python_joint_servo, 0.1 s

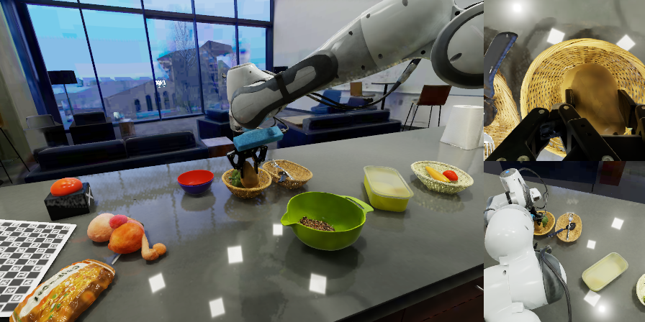R joints 28 41 0 -73 -10 119 32, 689 326 102, 15 -12 -98, 2 99 -12, 47. Camera 3 588 416, 89 -31 -35, -34 -94 -4
arm.servo_j([0.493, 0.718, -0.004, -1.274, -0.179, 2.071, 0.566])
arm.gripper.move(0.047)

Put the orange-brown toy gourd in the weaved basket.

arm.servo_j([0.483, 0.597, 0.003, -1.304, -0.173, 1.971, 0.539])
arm.gripper.move(0.007)
